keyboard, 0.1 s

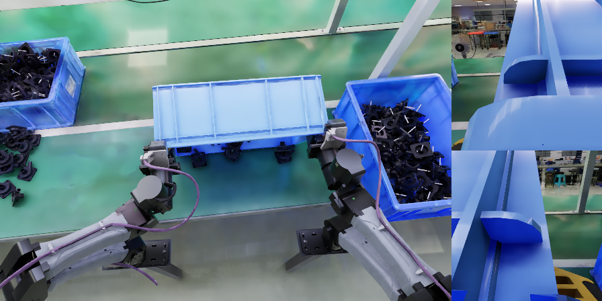R 254 685 449, -11 6 99, 99 2 11, 16. L -197 676 394, -10 -3 99, 99 2 10, 16. Camera 938, -2 88 48, 100 2 0

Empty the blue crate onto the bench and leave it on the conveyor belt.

R> r2 x16 L> x16
